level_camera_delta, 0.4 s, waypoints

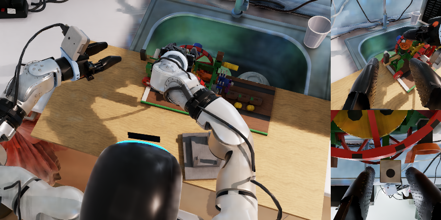R 44 713 553, 26 52 82, -95 0 30, 43. L -128 666 508, 76 28 59, 62 -5 -78, 42. Camera 860, 0 88 47, 100 0 0

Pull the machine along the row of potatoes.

R496478471500500500501 L500500500500500500501
